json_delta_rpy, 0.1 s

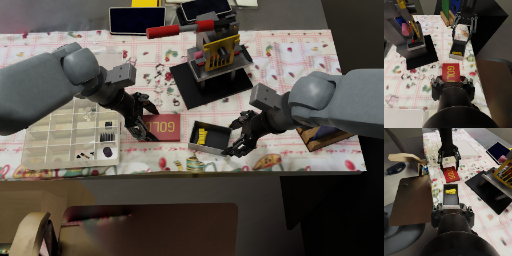R 524 -103 22, 16 48 -86, 95 -33 0, 68. L 581 70 11, -3 -50 -87, -100 6 0, 75. Camera 111 13 876, 47 -3 -88, -7 -100 0

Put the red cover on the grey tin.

{"right": {"position": {"x": -0.2, "y": 0.3, "z": 0.1}, "grip": 0.82}, "left": {"grip": 0.34}}
